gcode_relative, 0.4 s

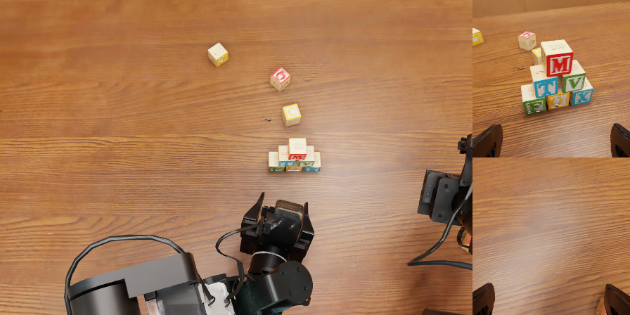R 239 -288 155, 56 -9 -82, -15 -99 0, 72. L 230 -30 86, 93 -25 -28, -26 -96 -1, 71. Camera 12 33 907, 35 2 -94, -1 -100 -2

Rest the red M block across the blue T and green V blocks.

M2
